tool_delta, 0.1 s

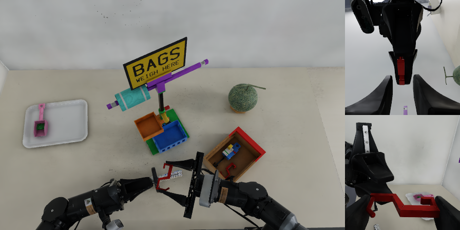R -12 689 149, -97 1 24, 23 -10 97, 68. L -66 692 134, 95 -6 32, 3 99 10, 23. Camera 1046, 0 90 43, 100 0 0

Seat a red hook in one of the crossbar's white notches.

R500500500500500500460 L504500492499501501501
